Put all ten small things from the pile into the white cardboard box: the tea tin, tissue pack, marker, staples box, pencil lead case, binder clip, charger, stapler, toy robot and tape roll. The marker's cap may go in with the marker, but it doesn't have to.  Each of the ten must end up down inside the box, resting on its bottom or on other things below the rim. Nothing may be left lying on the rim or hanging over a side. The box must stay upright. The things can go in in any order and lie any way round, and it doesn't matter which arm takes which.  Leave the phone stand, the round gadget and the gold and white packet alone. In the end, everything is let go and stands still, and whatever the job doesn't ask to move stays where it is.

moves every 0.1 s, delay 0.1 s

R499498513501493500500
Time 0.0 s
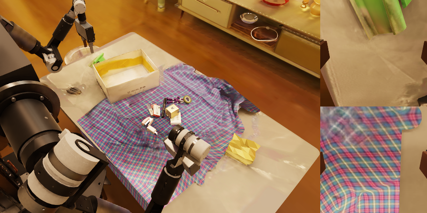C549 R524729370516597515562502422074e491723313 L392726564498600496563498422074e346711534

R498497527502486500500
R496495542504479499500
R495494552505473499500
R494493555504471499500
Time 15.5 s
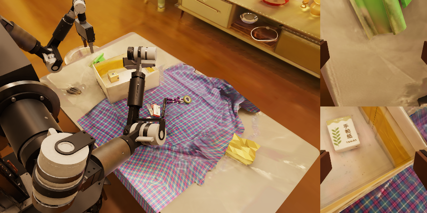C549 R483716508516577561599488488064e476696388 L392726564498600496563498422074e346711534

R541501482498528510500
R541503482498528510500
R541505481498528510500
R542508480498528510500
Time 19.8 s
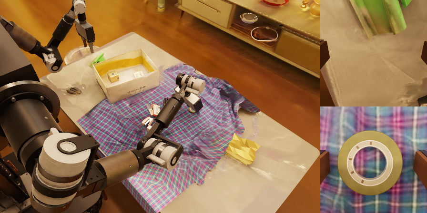C549 R544754468529593523563500422064e489701375 L392726564498600496563498422074e346711534

hold
hold
R500500500500499500460
R500500500500500500460
R500500500500500500460
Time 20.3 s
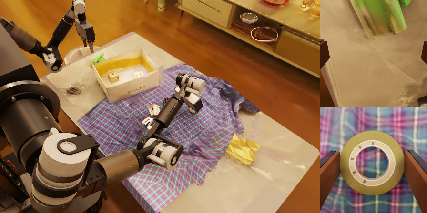C549 R544754468529593523563499423046e489701375 L392726564498600496563498422074e346711534

R500500500500500500460
R500500500500500500460
hold
R498488500
R497476501
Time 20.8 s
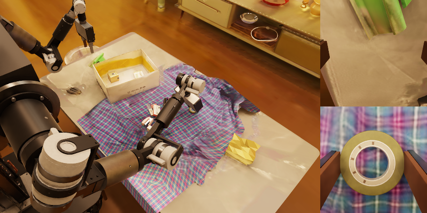C549 R544753468529593523563499423046e489701375 L392726564498600496563498422074e346711534

R485466507501492500490
R472461511502484500490
R463458514502481499490
R458456515502480499490
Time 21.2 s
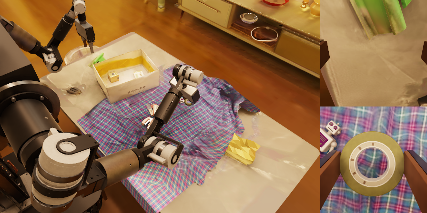C549 R535739471525592529575500434046e489700376 L392726564498600496563498422074e346711534

R455456517502479499490
R454458517502478499490
R449465519503477500490
R445472520503477500490e484494516
